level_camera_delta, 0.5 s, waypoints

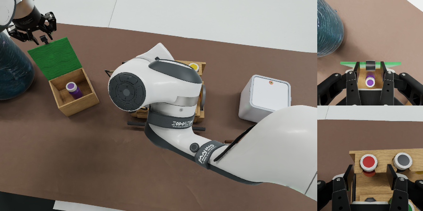R -23 554 410, 8 71 70, 99 1 -12, 59. L -383 532 498, -13 97 23, 88 0 48, 45. Camera 777, 1 91 42, 100 -1 0

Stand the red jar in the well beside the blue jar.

R500531531500499501501 L500500500500500500499
